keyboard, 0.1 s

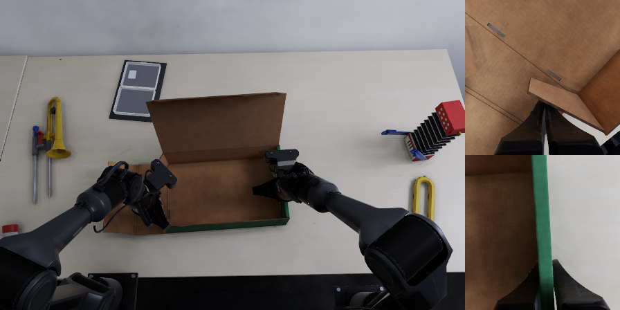R 123 869 264, 0 98 21, 100 -1 7, 8. L -206 843 208, 6 100 2, 69 -3 -72, 0. Camera 911, -1 92 39, 100 1 0

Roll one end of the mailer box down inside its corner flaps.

R> x8 L> a12 r2 w2 q3 l1
